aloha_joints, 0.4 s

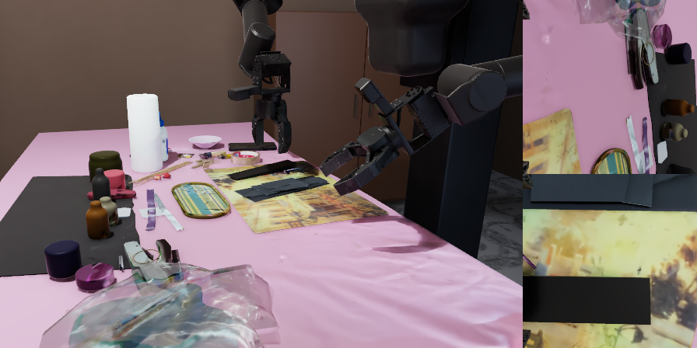R joints -83 -57 122 -124 -133 26 -56, 249 -193 68, 0 0 -100, 31 -95 0, 108. L joints 58 17 3 -143 12 26 2, 268 220 112, 80 -14 -59, -17 -99 1, 108. Camera 619 1014 407, -26 -92 -30, -96 27 0
[1.011, 0.296, 0.049, -2.492, 0.202, 0.459, 0.033, 1.00, -1.456, -1.001, 2.129, -2.167, -2.318, 0.450, -0.977, 1.00]

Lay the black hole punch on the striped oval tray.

[1.011, 0.296, 0.049, -2.492, 0.202, 0.459, 0.033, 1.00, -1.484, -1.061, 2.137, -2.162, -2.292, 0.507, -0.944, 1.00]
